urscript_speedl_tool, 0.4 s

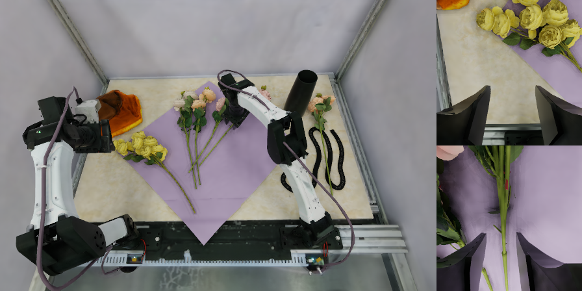R 32 826 573, 6 96 28, 78 13 -61, 35. L -401 654 375, 0 83 56, 100 -1 1, 56. Camera 851, -3 87 49, 100 3 0

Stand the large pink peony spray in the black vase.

speedl(in_tool([0.003, 0.000, 0.000, 0.01, 0.00, 0.02]), a=5) # right
rq_move(255) # right
speedl(in_tool([0.001, 0.000, 0.000, 0.00, 0.00, 0.00]), a=5) # left
rq_move(98) # left
